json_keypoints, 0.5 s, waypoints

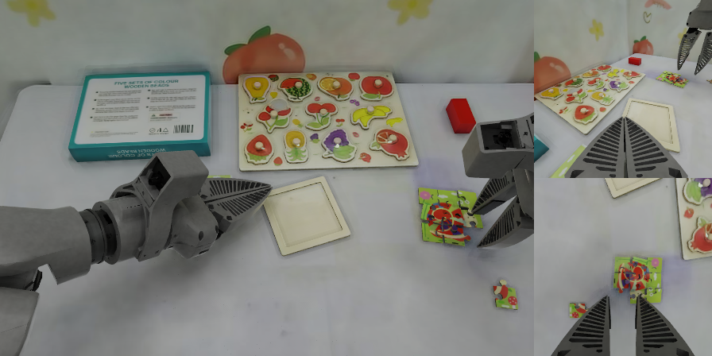R 518 -285 40, 4 0 -100, 99 -14 4, 44. L 582 22 35, 48 -74 -48, -84 -54 0, 0. Camera 256 45 584, 54 -5 -84, -4 -100 3
{"right": {"points": [512.5, -284.6, 160.0, 486.1, -280.7, 38.7, 549.1, -289.3, 41.4]}, "left": {"points": [525.3, 110.0, 93.3, 573.9, 16.3, 35.5, 590.7, 27.1, 35.5]}}

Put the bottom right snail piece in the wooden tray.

{"right": {"points": [442.6, -300.2, 155.4, 412.6, -294.9, 34.8, 477.0, -305.6, 36.0]}, "left": {"points": [525.3, 109.9, 93.3, 574.0, 16.2, 35.4, 590.8, 27.0, 35.4]}}
